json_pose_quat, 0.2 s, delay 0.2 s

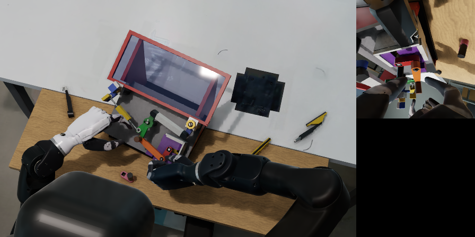R 367 19 135, 60 55 -59, -80 47 -38, 24, tips 1 91 168, 1 137 181, -12 97 120, -32 101 120, -51 103 119. L 397 129 161, 18 -74 -65, 89 -15 42, 33, tips -13 108 156, -14 163 161, 5 116 106, 20 117 104, 41 119 105. Camera -16 -147 1315, 39 13 -91, 31 -95 0
{"right": {"position": [0.367, 0.019, 0.135], "rotation": [0.452, -0.512, 0.728, 0.059], "gripper": 0.024, "thumb": [0.001, 0.091, 0.168], "index": [0.001, 0.137, 0.181], "middle": [-0.012, 0.097, 0.120], "ring": [-0.032, 0.101, 0.120], "little": [-0.051, 0.103, 0.119]}, "left": {"position": [0.397, 0.129, 0.161], "rotation": [0.390, 0.744, 0.520, -0.154], "gripper": 0.033, "thumb": [-0.013, 0.108, 0.156], "index": [-0.014, 0.163, 0.161], "middle": [0.005, 0.116, 0.106], "ring": [0.020, 0.117, 0.104], "little": [0.041, 0.119, 0.105]}}

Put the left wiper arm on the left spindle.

{"right": {"position": [0.382, -0.016, 0.139], "rotation": [0.447, -0.451, 0.771, 0.048], "gripper": 0.030, "thumb": [0.001, 0.091, 0.167], "index": [0.001, 0.136, 0.181]}, "left": {"position": [0.378, 0.176, 0.173], "rotation": [0.390, 0.732, 0.547, -0.110], "gripper": 0.040}}
